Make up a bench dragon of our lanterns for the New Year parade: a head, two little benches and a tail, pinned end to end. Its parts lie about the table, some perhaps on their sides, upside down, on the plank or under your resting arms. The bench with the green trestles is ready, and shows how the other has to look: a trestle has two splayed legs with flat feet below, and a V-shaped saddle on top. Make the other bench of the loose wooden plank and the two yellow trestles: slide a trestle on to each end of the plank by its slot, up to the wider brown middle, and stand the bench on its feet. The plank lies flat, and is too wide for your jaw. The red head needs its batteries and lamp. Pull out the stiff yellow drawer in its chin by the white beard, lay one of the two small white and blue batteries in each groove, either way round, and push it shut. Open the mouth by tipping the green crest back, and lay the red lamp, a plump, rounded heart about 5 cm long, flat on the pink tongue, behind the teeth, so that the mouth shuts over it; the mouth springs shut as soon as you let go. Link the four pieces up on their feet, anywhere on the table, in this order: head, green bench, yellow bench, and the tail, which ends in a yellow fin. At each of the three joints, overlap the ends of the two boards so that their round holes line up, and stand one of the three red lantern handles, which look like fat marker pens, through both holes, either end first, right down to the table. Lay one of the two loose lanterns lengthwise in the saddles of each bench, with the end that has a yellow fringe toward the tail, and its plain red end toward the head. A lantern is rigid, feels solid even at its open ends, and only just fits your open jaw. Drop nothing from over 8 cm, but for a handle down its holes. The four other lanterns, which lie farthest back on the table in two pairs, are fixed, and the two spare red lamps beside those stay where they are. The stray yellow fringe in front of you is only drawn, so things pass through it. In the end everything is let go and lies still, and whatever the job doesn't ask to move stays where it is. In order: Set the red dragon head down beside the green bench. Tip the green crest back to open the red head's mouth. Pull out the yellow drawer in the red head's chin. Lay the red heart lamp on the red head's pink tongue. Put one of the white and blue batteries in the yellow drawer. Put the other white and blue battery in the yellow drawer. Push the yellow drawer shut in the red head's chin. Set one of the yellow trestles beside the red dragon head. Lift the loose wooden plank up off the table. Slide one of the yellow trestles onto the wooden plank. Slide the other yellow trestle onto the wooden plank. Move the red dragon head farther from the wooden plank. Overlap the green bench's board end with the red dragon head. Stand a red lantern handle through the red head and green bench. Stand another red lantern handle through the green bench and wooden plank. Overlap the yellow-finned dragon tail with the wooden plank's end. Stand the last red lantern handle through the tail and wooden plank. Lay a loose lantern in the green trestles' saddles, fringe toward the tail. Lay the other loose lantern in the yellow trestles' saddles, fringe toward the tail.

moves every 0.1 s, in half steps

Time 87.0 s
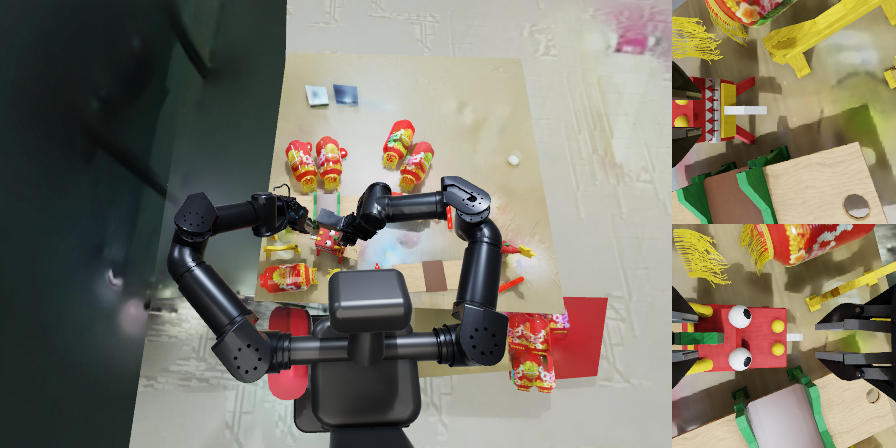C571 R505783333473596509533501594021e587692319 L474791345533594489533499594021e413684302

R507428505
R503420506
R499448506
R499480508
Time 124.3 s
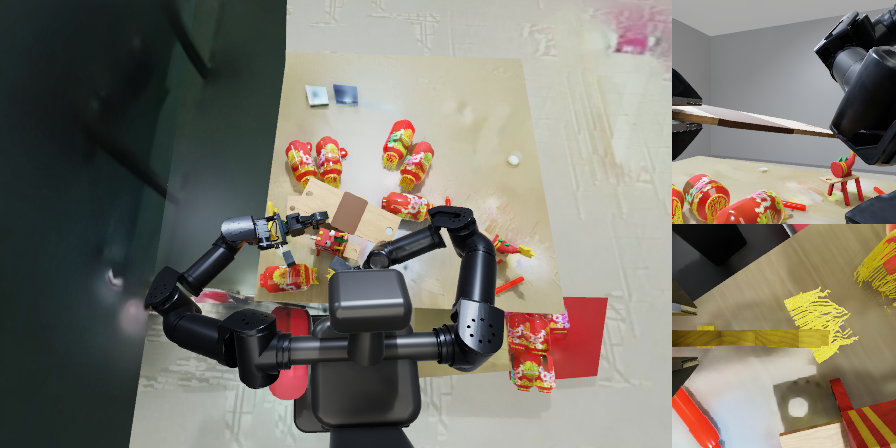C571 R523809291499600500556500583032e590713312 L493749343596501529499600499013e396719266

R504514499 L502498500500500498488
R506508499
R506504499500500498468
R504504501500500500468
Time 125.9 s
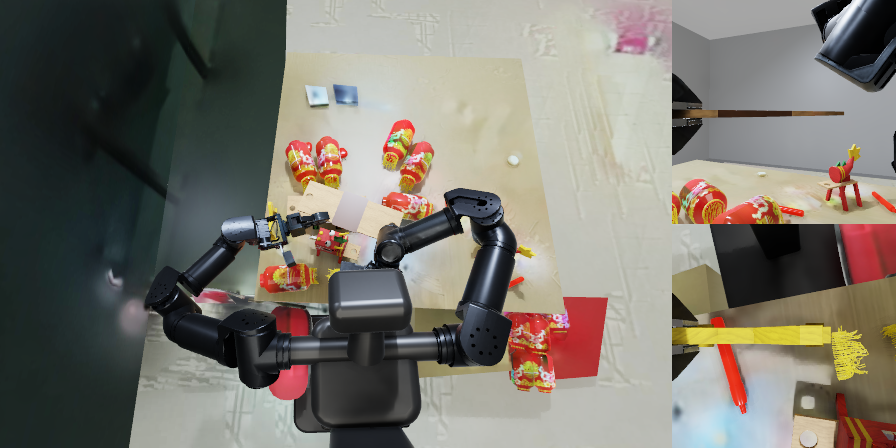C571 R536783290501600498518502598012e598692315 L494747343596500529501600499006e397719266

R525410514505460503490 L496504503
R526412512505460503490 L498504500
R526412512505460503490
R526412512505462503490
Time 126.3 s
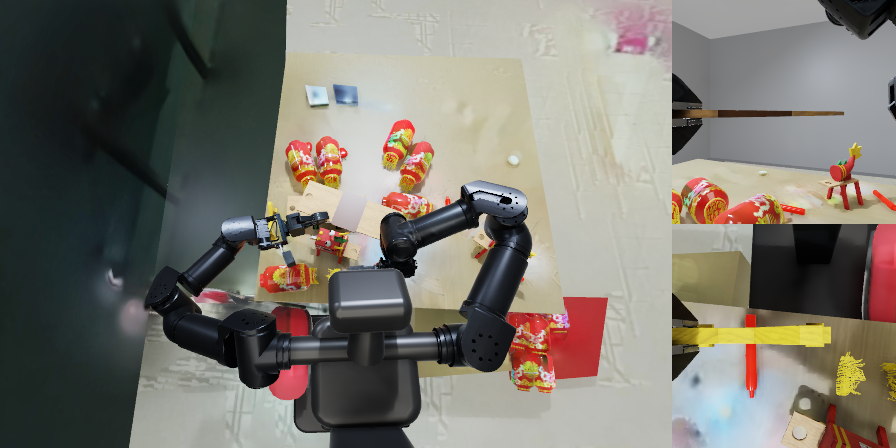C571 R543766291501600498490503599012e603681314 L494748343596500529500600500006e396719266

R529414516505462503490
R531418519505460503490e545466475
R535426527505460505490e568468459
R542428536507458505490
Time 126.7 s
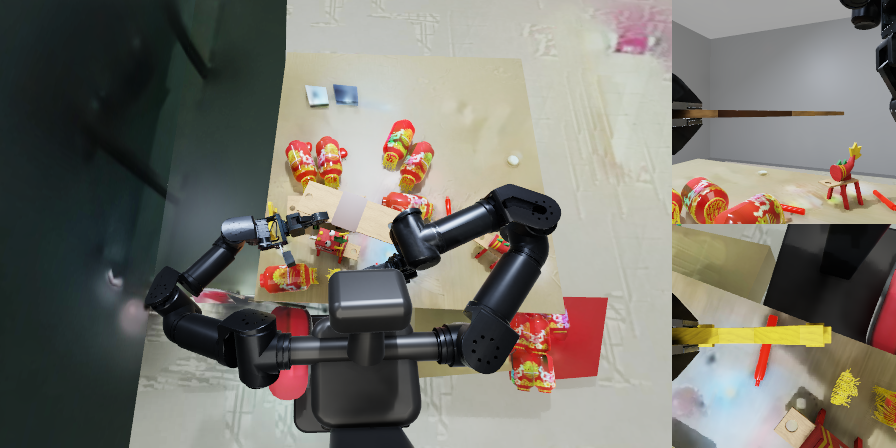C571 R549754295500600498466502594012e612675308 L494748343596500529500600499006e396719266

R542444534504466501490e597420412
R541450530504466499490e588408407
R545456527506468497490e575416409
R542468524504474497490e560438420
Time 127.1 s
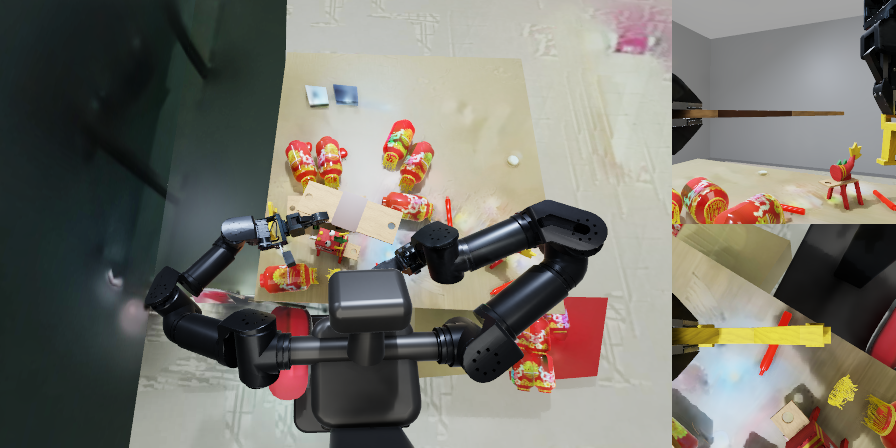C571 R554747300499600498449501586012e625664296 L494748343596500529500600499006e396719266

R534480523504484497490
R524486521504490497490
R516490522502490500490
R512494526502486500490
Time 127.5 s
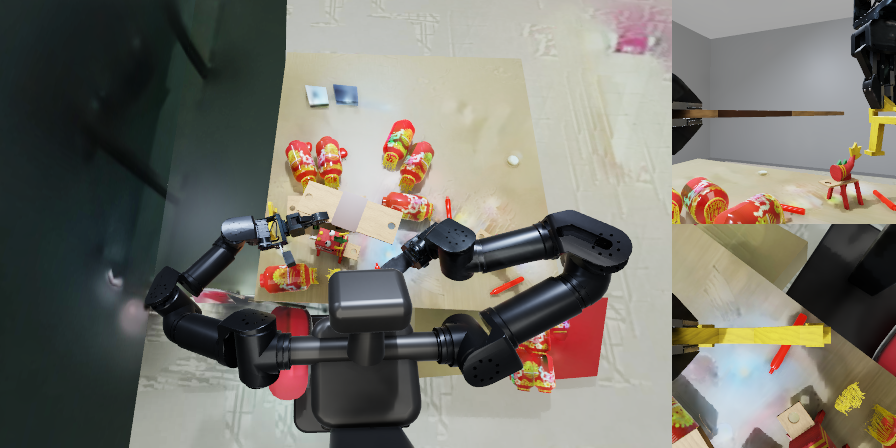C571 R559746305500600499441501581012e631661287 L494748343596500529500600499006e396719266

R513496528502486500490
R512496526500488500490
R512496526500488500490
R510496527502488500490e506490485
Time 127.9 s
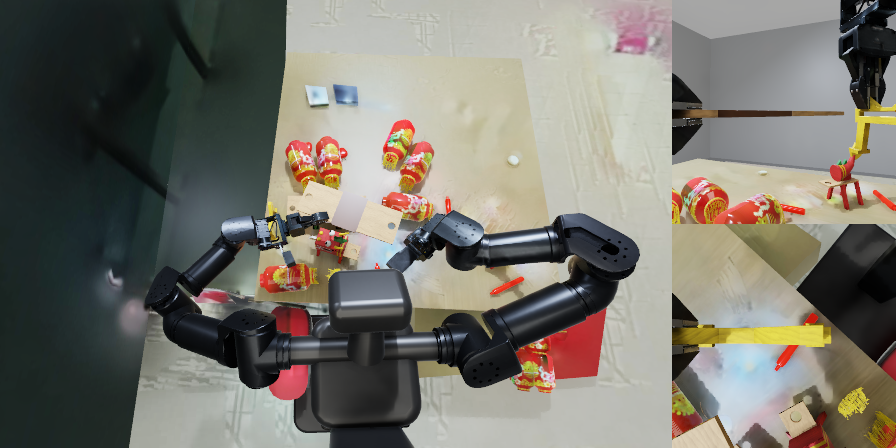C571 R561746310500600499434501575012e634661283 L494748343596500529500600499006e396719266

R506496527502488500490e501486492
R503494532504486499490
R503496530502486500490
R502496528502486500490
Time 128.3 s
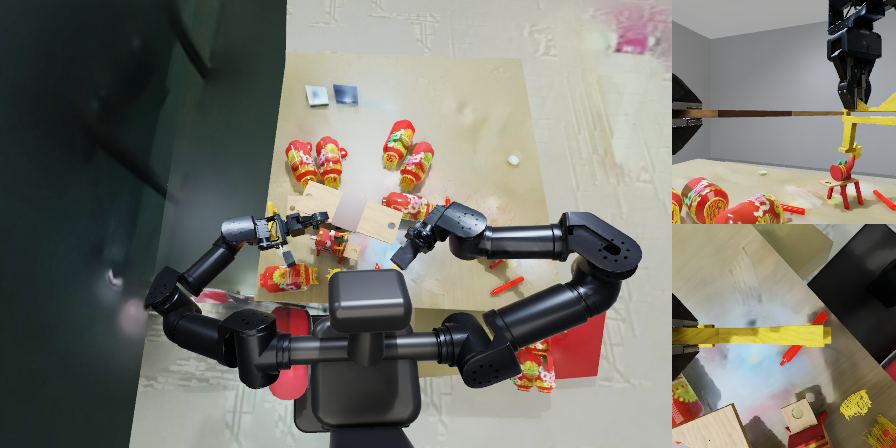C571 R562746316499600499428500569012e634660282 L494748343596500529500600499006e396719266

R503496530502486500490
R502498528500486500490
R498498529500486500490
R497498529502486498490
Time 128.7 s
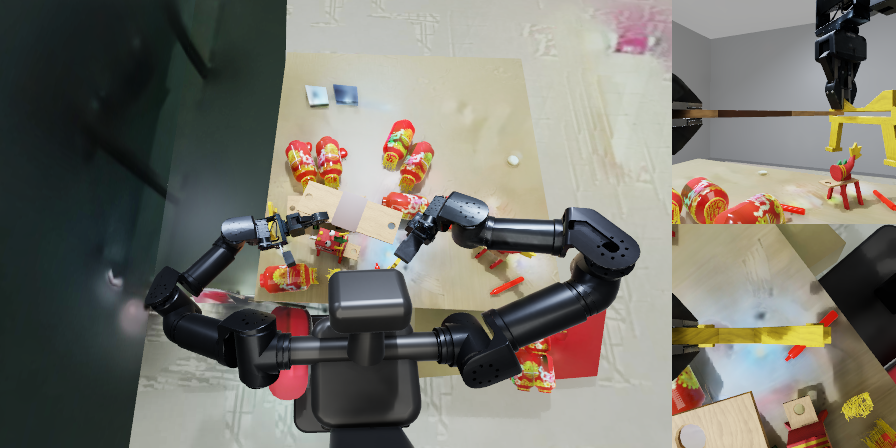C571 R563746322499600499422500562012e633660283 L494748343596500529500600499006e396719266

R495498529502486498490
R492498528502486500490
R494498525502488500490
R494496523500488500490
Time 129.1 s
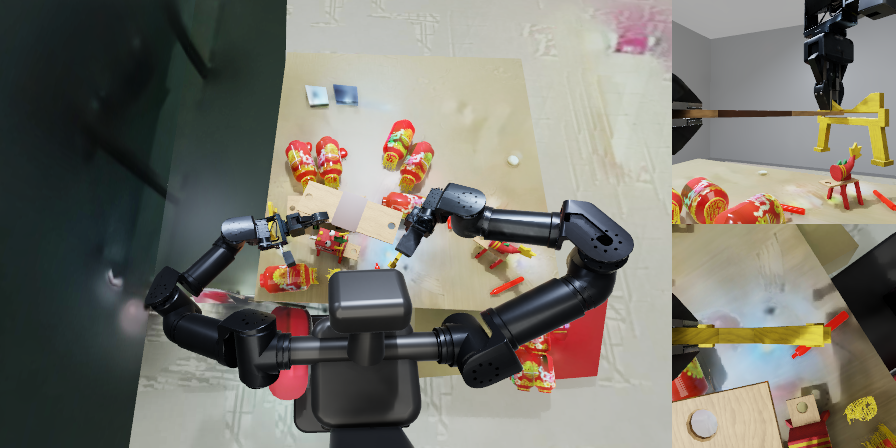C571 R563746327500600499417500555012e631659286 L494748343596500529500600499006e396719266

R493496519500488500490
R493496517502490500490
R492496515502490500490
R492496515502492500490
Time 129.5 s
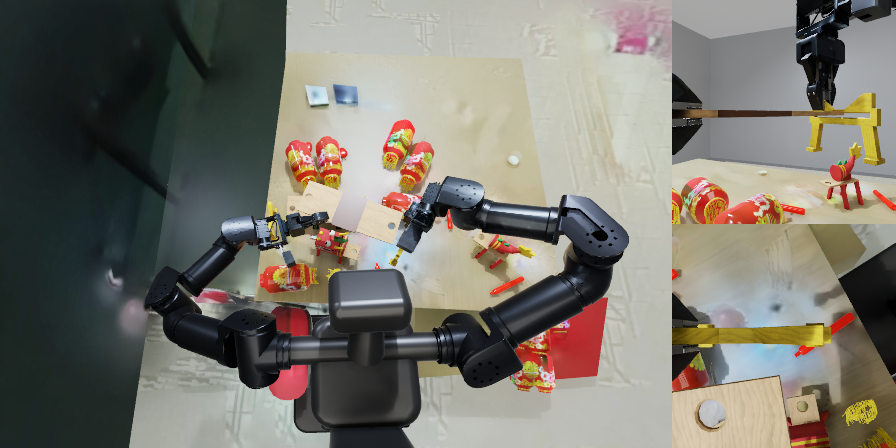C571 R562746330500600499414500551012e629659288 L494748343596500529500600499006e396719266

R492496515502492500490
R492496513502492500490
R492496511502492500490
R491496509502492500490
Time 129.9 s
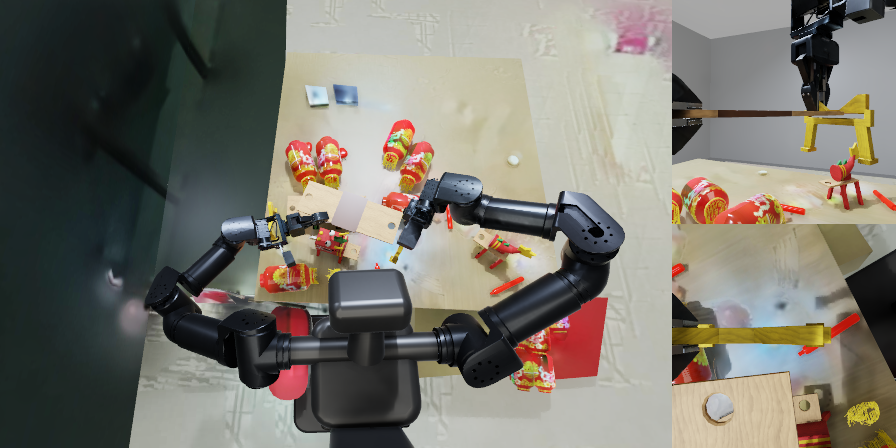C571 R562747333500600499412500548012e628658290 L494748343596500529500600499006e396719266

R491496509500494500490
R491496509500494502490
R493496507502494502490
R493496507
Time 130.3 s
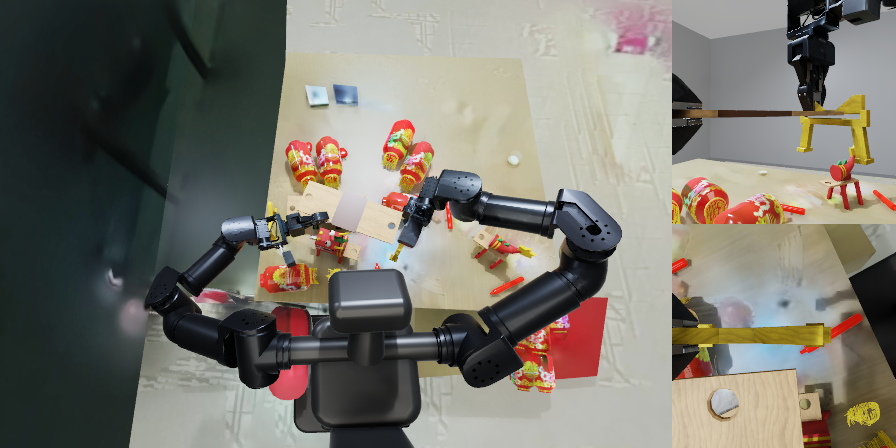C571 R562747335500600499411500545012e627658291 L494748343596500529500600499006e396719266

R493494505502494500490
R493494505
R493496505
R493496505500494500490
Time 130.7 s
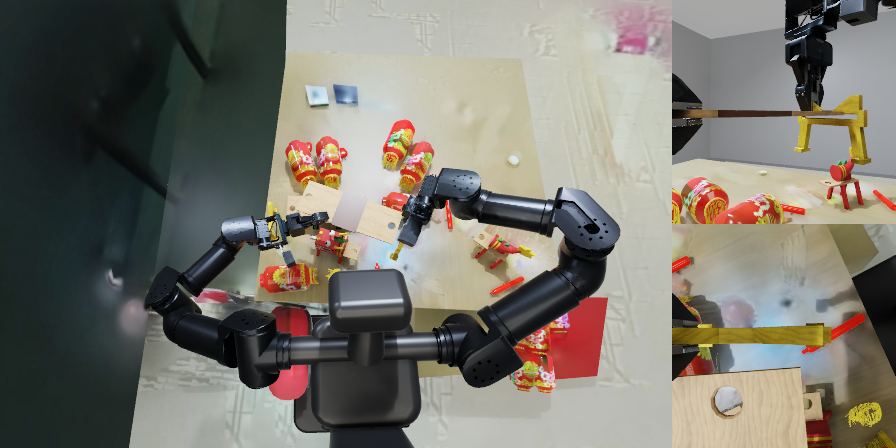C571 R562747336500600499410500543012e627658292 L494748343596500529500600499006e396719266

R493496505500494500490
R493494507
R493494505502494500490
R491496506502494500490
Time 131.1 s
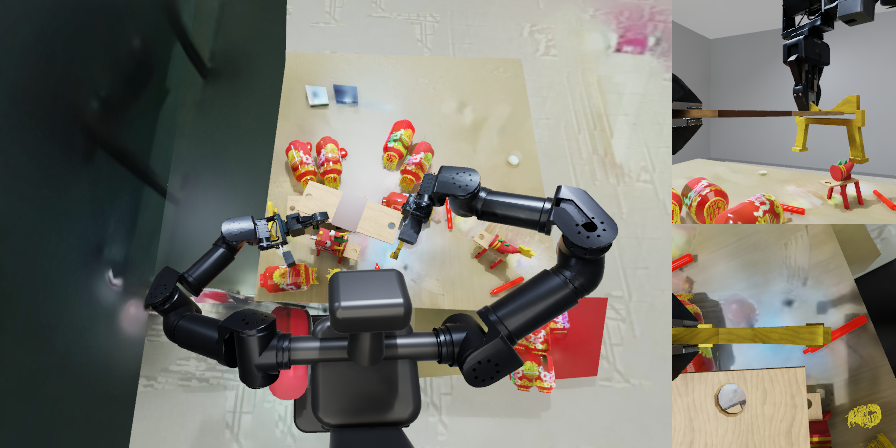C571 R561747337500600499409500542012e626658292 L494748343596500529500600499006e396719266

R491496506
R492496503500494502490
R492494501
R494494503
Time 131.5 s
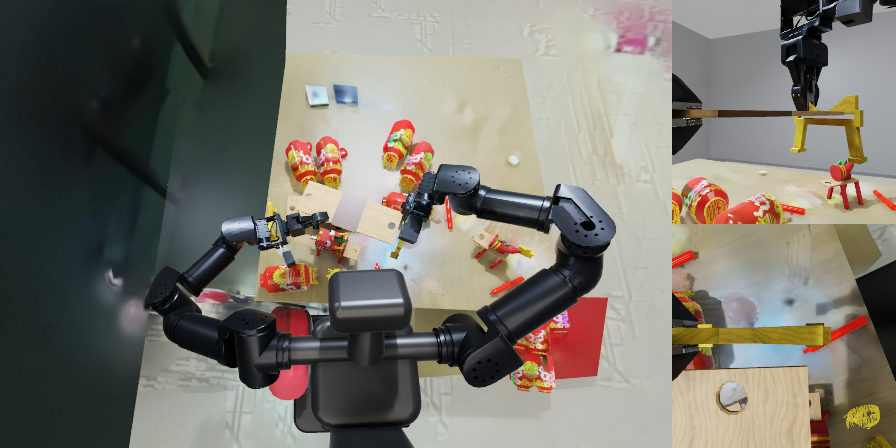C571 R561747338500600499408500540012e625658293 L494748343596500529500600499006e396719266

R494494501
R494496499
R496496499
R496498501
